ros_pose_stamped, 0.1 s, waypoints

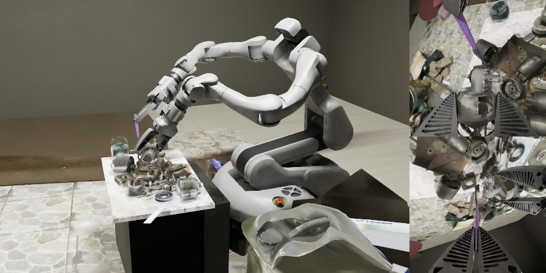R 691 -68 256, 76 31 -57, -13 93 33, 5. L 682 53 155, 54 -23 -81, -84 -26 -49, 83. Camera 1020 1686 823, -32 -88 -34, -94 34 0
right_pose: {position: {x: 0.6907, y: -0.0679, z: 0.2556}, orientation: {x: 0.013, y: 0.885, z: 0.182, w: 0.429}}
right_gripper: {position: 0.0052}
left_pose: {position: {x: 0.6822, y: 0.0527, z: 0.1554}, orientation: {x: -0.734, y: 0.604, z: -0.297, w: 0.087}}
left_gripper: {position: 0.0830}

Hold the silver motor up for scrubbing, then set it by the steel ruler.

right_pose: {position: {x: 0.6909, y: -0.0659, z: 0.2593}, orientation: {x: 0.015, y: 0.883, z: 0.185, w: 0.430}}
right_gripper: {position: 0.0000}
left_pose: {position: {x: 0.6855, y: 0.0519, z: 0.1616}, orientation: {x: -0.733, y: 0.604, z: -0.300, w: 0.092}}
left_gripper: {position: 0.0417}
